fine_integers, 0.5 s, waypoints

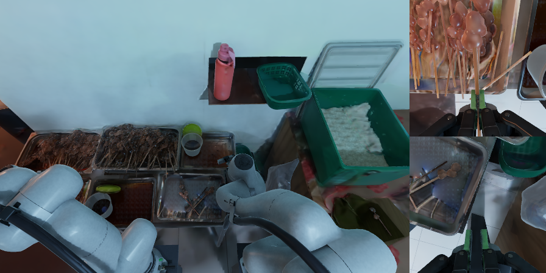R 312 -145 230, 11 2 -99, 37 -93 2, 16. L 275 737 175, -1 0 -100, 7 -100 0, 5. Camera -89 -6 1277, 56 -1 -83, -2 -100 0
31235,-14539,22950,-30780,-5927,-1743,1575,27503,73685,17532,-31359,-1086,169,521

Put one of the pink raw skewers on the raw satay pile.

31601,1615,14325,-30875,-5784,-108,1604,25633,83708,9607,-31517,17,676,0
